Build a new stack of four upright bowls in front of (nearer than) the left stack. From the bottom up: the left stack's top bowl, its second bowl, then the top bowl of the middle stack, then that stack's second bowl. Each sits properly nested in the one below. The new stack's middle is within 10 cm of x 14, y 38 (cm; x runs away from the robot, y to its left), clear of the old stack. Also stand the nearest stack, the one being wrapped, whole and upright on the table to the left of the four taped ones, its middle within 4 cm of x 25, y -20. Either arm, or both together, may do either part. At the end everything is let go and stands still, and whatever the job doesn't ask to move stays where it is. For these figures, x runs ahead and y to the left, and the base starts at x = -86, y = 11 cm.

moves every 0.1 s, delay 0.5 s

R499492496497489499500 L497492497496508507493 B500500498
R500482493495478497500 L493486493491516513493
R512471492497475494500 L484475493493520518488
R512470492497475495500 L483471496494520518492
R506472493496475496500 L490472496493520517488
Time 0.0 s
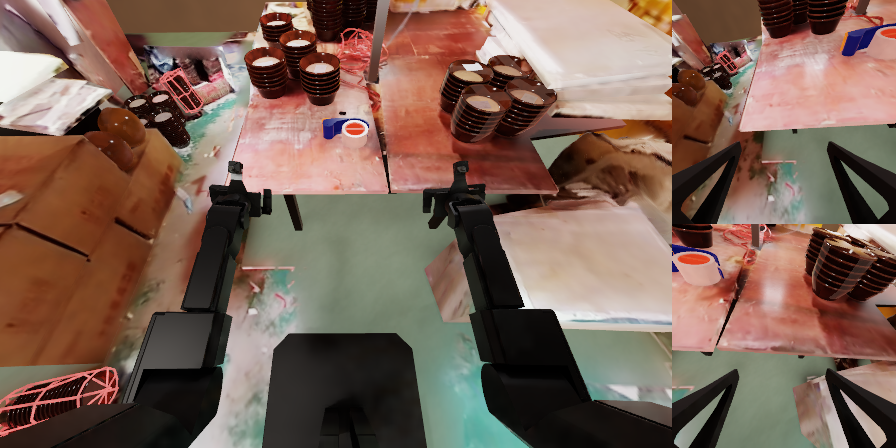C559 R577628357510552585598482500099e587604238 L438627353490552585599515503100e430604235

R503470497497475496500 L492472496493520517493
R505468499498475496500 L490473496493520517489
R506472497496475496500 L488474496493520517493
R508478496494476495500 L488475495493519517488
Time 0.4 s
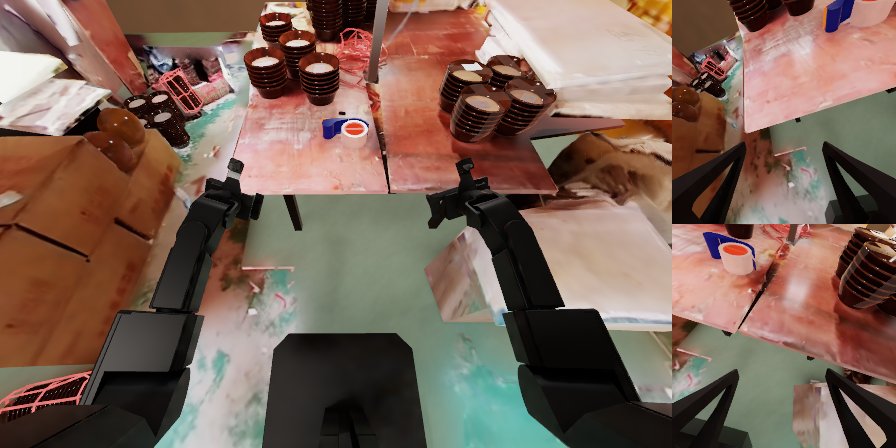C559 R576624351481561577592482536099e601598240 L435623349501563577591532473084e417598237

R508478497494476495500 L489476495493519517493
R507477497495476496500 L490476495492520517489
R508478497495476496500 L488476496492520517493
R508479496494476496500 L486476496493519517488
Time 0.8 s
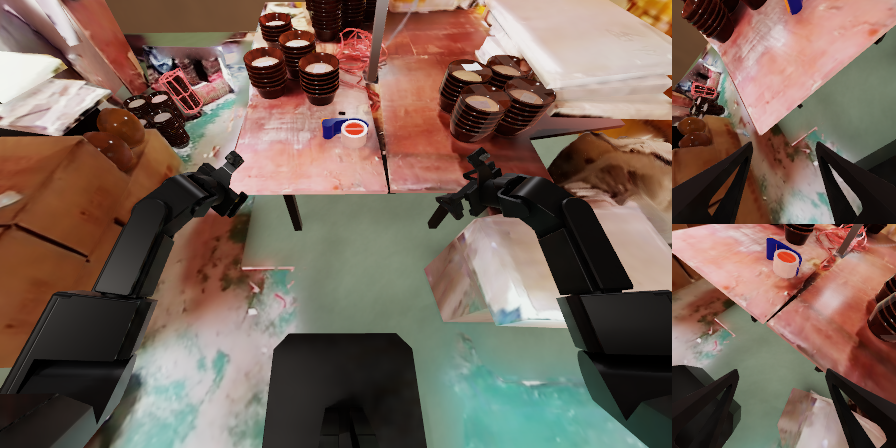C559 R574614347456567560570483570099e616586246 L432615347507574567570544443068e402587242

R509479497494477496500 L486479495492518517492
R509479497494478497500 L486488495491517516489
R508479496493477497500 L486493497492516516494
R508482497494481496500e508439536 L489505498495508509500
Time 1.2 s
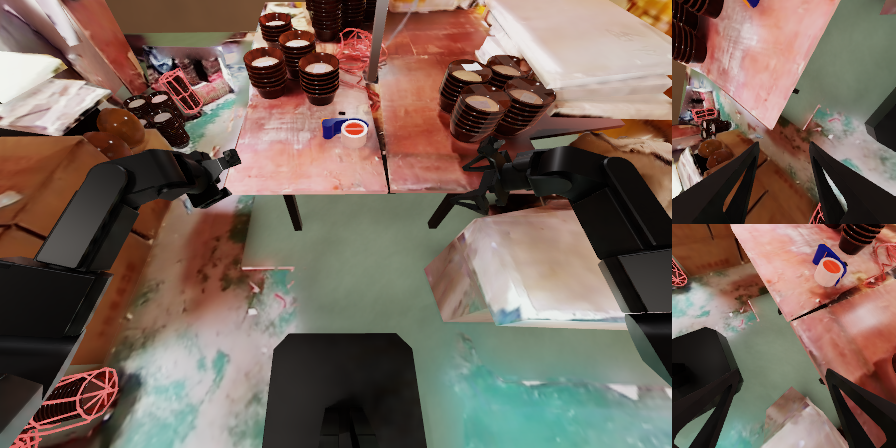C559 R573607343440573533536488592099e625573258 L430606343508584554538548421053e391574250

R509484500495485496500 L493512501498501503500
R514489497498491494500 L495512498
R507492500500497496500 L498509497
R499500496 L499505497
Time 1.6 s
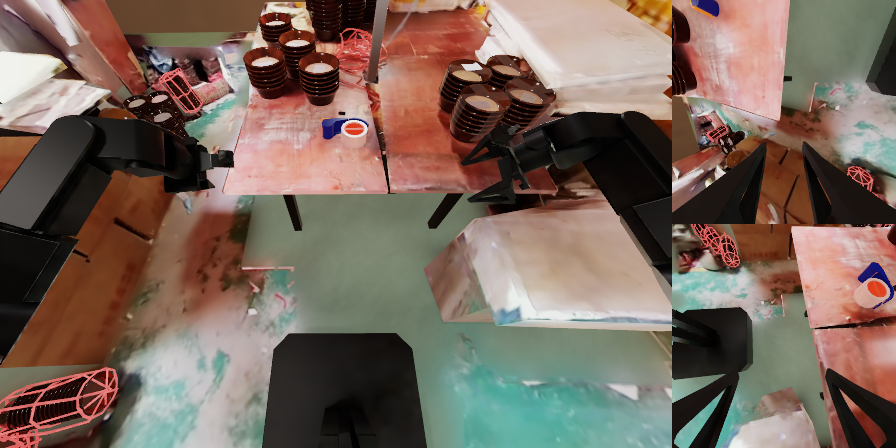C559 R573598339436576499495497600099e628554274 L426600341502591542502542409038e386563257

R500500497 L499505498
R500499497 L499505498
R500499498 L499505498
R499499498 L499504498
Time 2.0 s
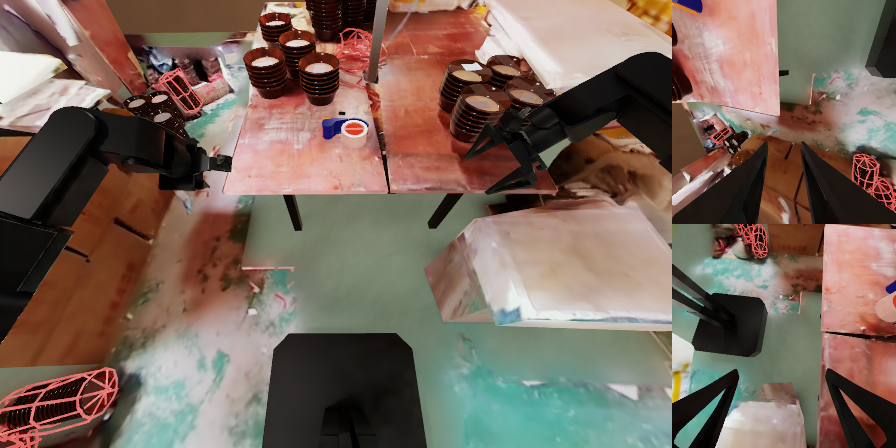C559 R576595340440580491485500599099e629540282 L425602341500591542501542409038e386562259

L500503499
hold
hold
hold
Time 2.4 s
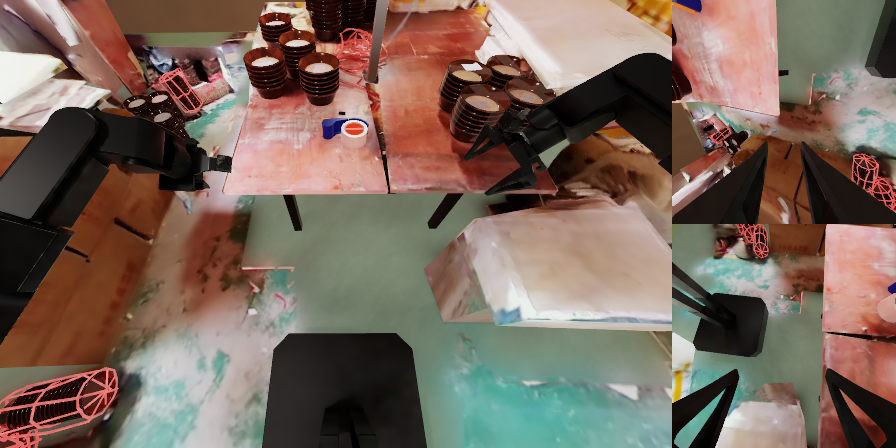C559 R576595339440580490485500599099e629539282 L424602341500591541501541409038e386562259

hold
hold
B505500500
B510500500
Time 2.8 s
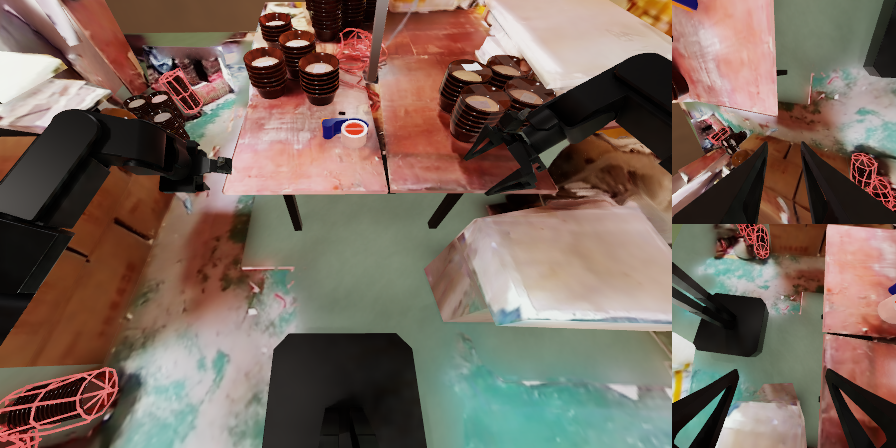C559 R576595339440579490485500599099e629539283 L424603341499591540501540409038e386562260

B515499500
B519499500
B520499500
B521499500
B520499500
B520499500
B520499500
B520499500
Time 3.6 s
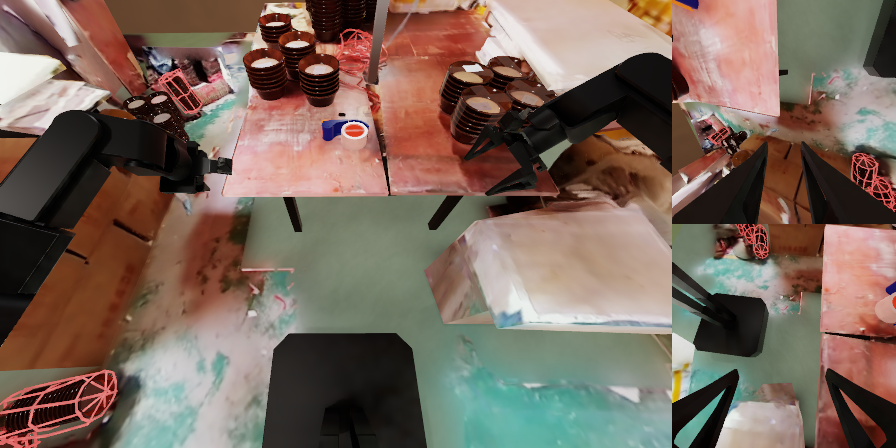C561 R575598331440579491485500599099e628543274 L424607334500591540501540409038e384565253

B521499500
B521499500
B521499500
B521498500
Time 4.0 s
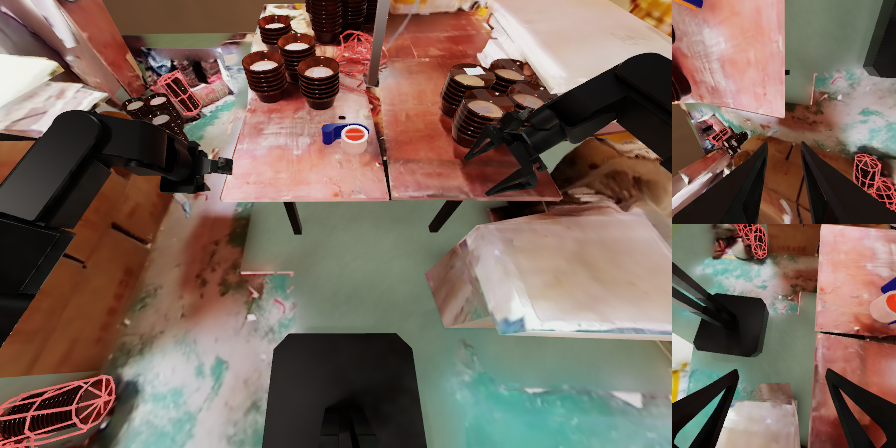C560 R579594334440579492487500599099e631539276 L428603340501591540499540409038e387562259

B520498500
B520498500
B520499500
B520499500
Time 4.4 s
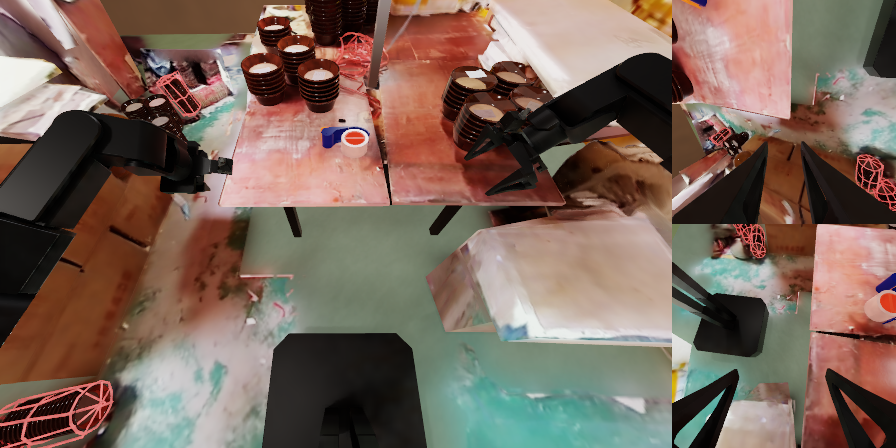C560 R581594332440579491486500599099e633538274 L430602336500591540500540409038e390561255

B520499500
B520499500
B520499500
B521499500
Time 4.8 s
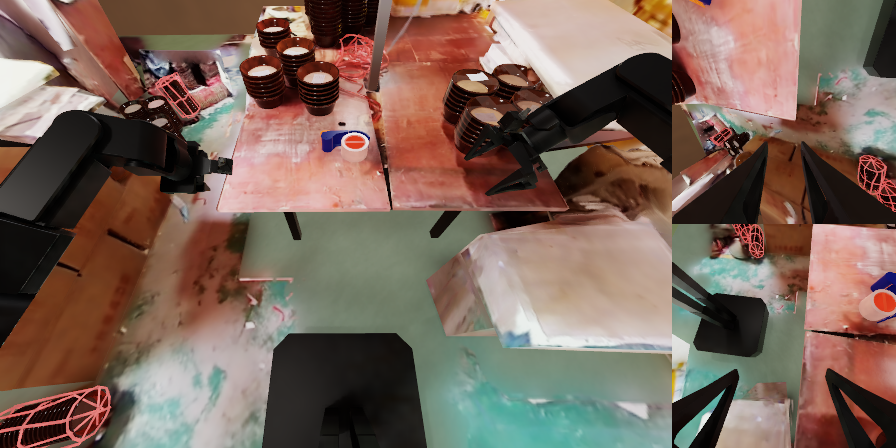C560 R573591337440579491486500599099e626535279 L422599341500591540500540409038e382558260

B521499500
B521499500
B521498500
B520498500
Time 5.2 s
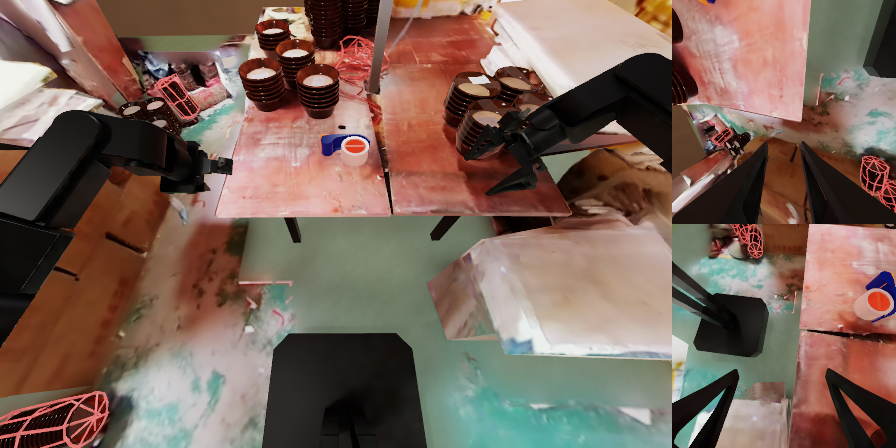C560 R576592337440579491486500599099e629536280 L425600341500591540500540409038e385559260

B520498500
B520499500
B520499500
B520499500
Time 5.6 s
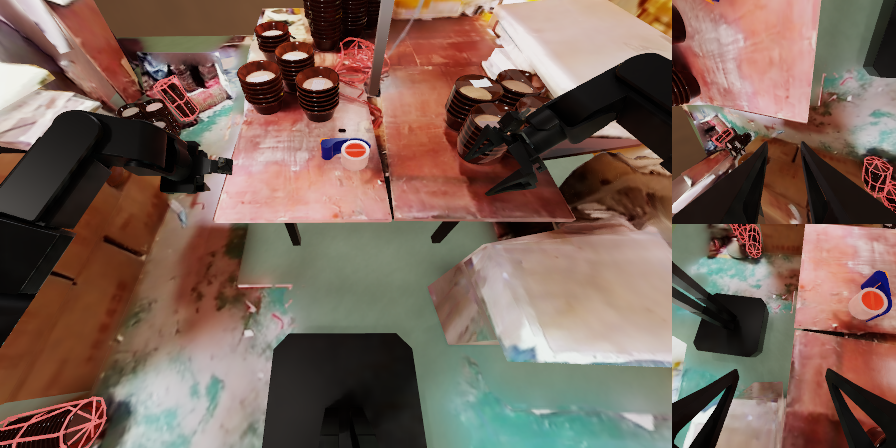C560 R579597335440579491486500599099e631541277 L427605340500591540499540409038e387564259

B521499500
B521499500
B521499500
B521499500
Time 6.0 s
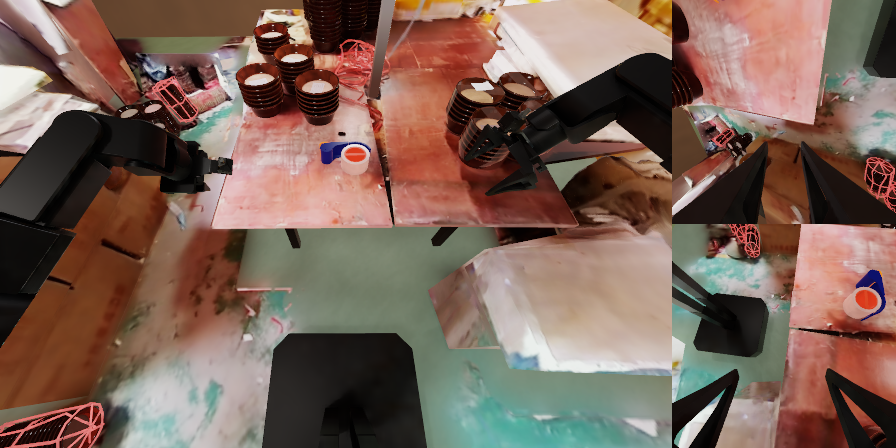C560 R576591338440579491486500599099e628536280 L424599342500591540500540409038e384558260

B520498500
B520498500
B520498500
B520499500
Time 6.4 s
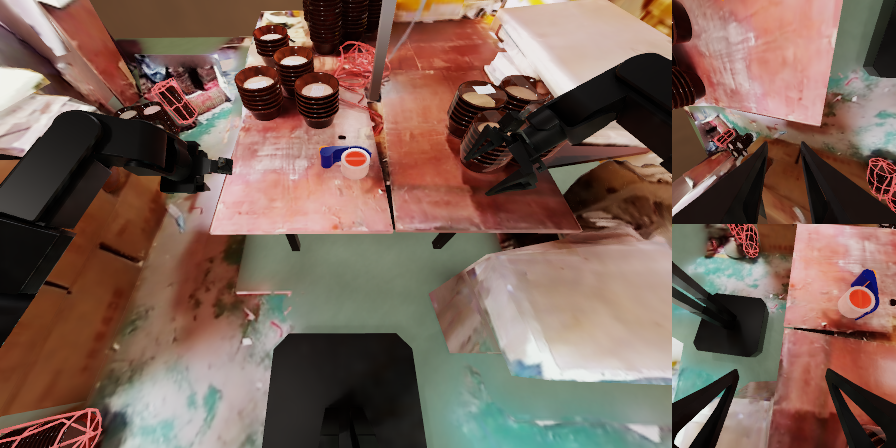C561 R575595335440579492487500599099e627539277 L423603340501591540499540409038e383562260

B520499500
B520499500
B521499500
B521499500
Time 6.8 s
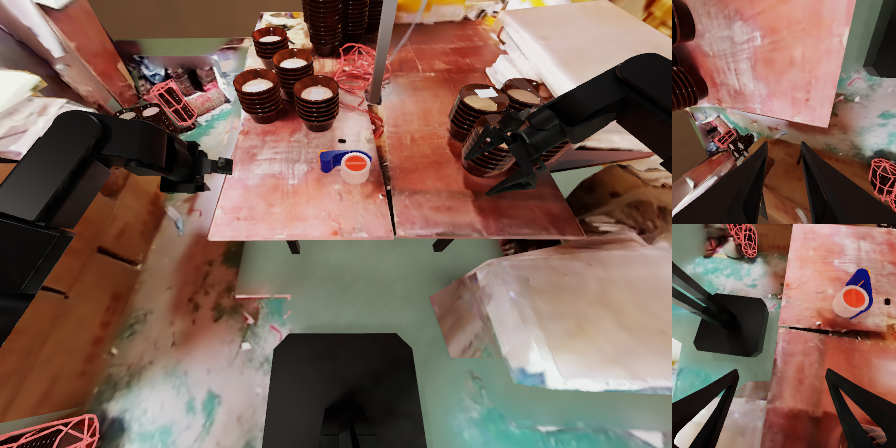C560 R573596333440579491486500599099e625541276 L421605338500591540500540409038e382564257

B521499500
B521499500
B520498500
B520498500
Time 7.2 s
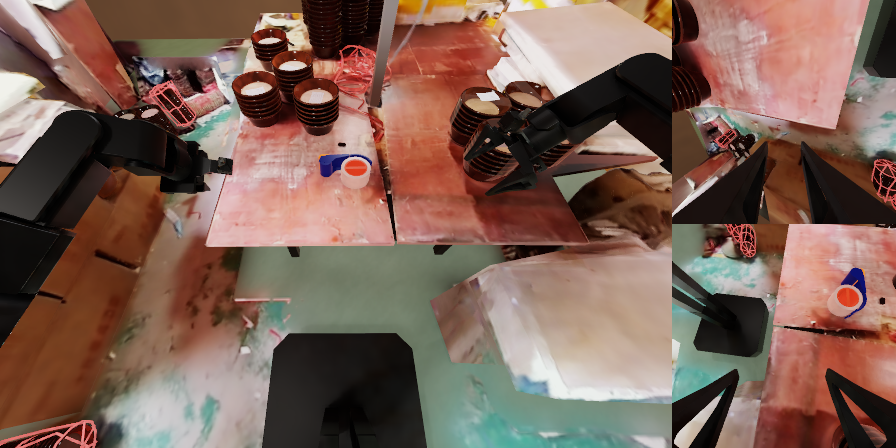C560 R575596338440579491485500599099e628541280 L424605341500591540500540409038e385563260

B520498500
B520499500
B520499500
B520499500
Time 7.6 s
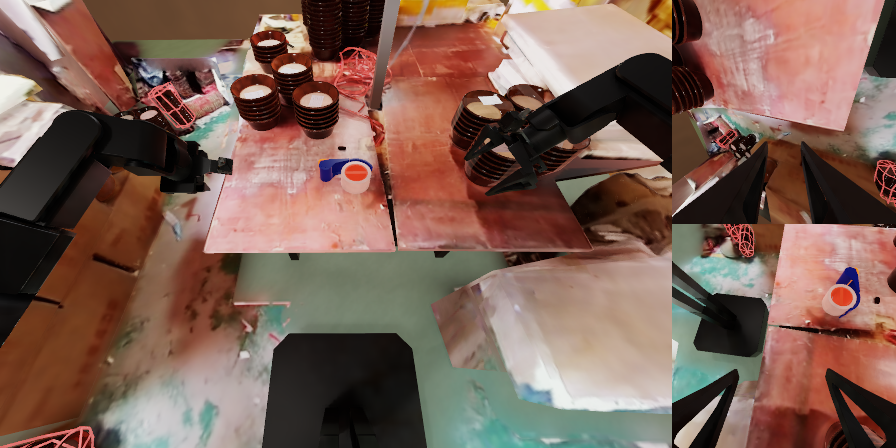C560 R574597333440579491486500599099e626542275 L423605338500591540499540409038e382564257

B520499500
B521499500
B521499500
B521499500
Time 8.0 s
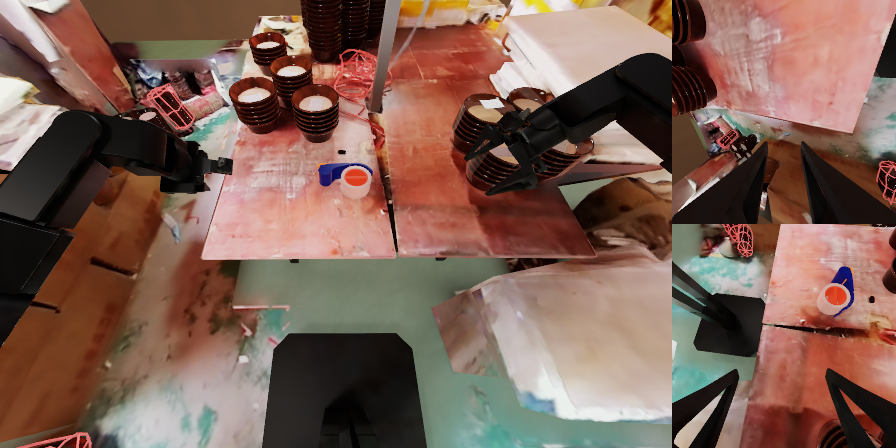C560 R575591334440579491486500599099e627535277 L423599339500591540500540409038e383558258

B521499500
B520498500
B520498500
B520498500
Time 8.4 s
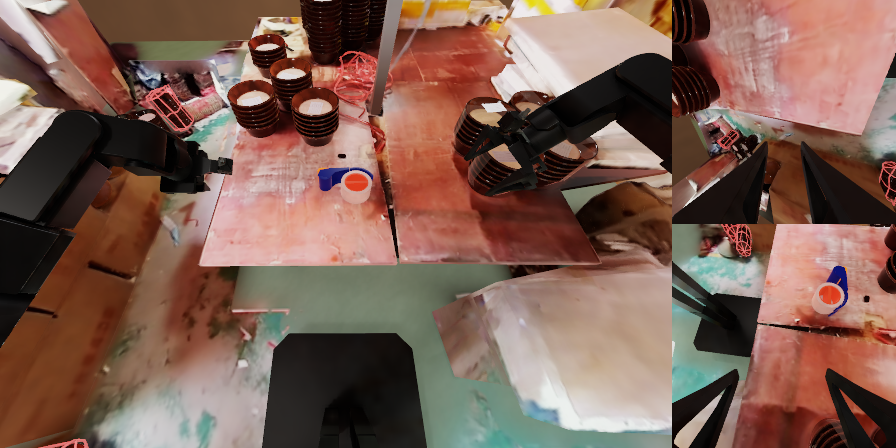C561 R575596338440579491485500599099e628540281 L424604341500591540501540409038e385563259

B520499500
B520499500
B520499500
B521499500
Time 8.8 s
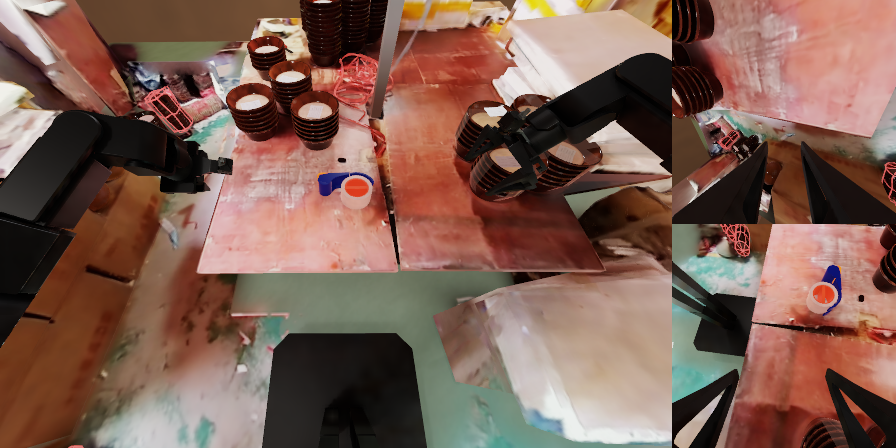C560 R576596334440579492486500599099e628541276 L425605339500591540499540409038e384563258

B521499500
B521499500
B521499500
B520498500
